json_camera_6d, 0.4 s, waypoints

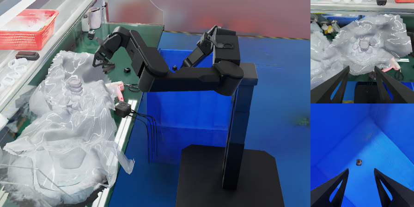R 165 -125 2503, -22 58 79, 80 -35 48, 62. L -261 -188 1598, -64 58 51, 12 -57 81, 61. Camera 1107, 0 -83 -56
{"right": {"position": [0.165, -0.125, 2.503], "rotation": [-0.553, -0.739, 0.385, 0.803, -0.349, 0.483], "gripper": 0.062}, "left": {"position": [-0.261, -0.188, 1.598], "rotation": [-0.762, -0.578, -0.292, 0.123, -0.572, 0.811], "gripper": 0.061}}

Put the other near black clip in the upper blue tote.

{"right": {"position": [0.113, -0.238, 2.381], "rotation": [-0.625, -0.715, 0.314, 0.726, -0.385, 0.570], "gripper": 0.063}, "left": {"position": [-0.261, -0.188, 1.599], "rotation": [-0.762, -0.578, -0.291, 0.124, -0.572, 0.811], "gripper": 0.062}}
